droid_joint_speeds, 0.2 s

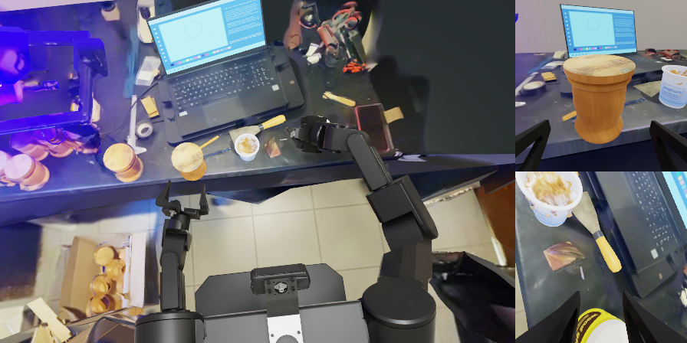R joints -36 24 30 -78 -7 53 36, 534 -119 110, 48 49 -73, 87 -22 43, 42. L joints -10 -10 1 91 9 -13 6, 414 221 65, 98 -21 -5, -21 -98 1, 99. Camera 70 29 1252, 29 -2 -96, -10 -99 -1

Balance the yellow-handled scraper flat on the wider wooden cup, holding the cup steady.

[-0.51, -0.12, 0.47, 0.57, 0.44, 0.43, -0.48, 0.60, 0.00, 0.00, 0.00, 0.00, 0.00, 0.00, 0.00, 0.01]
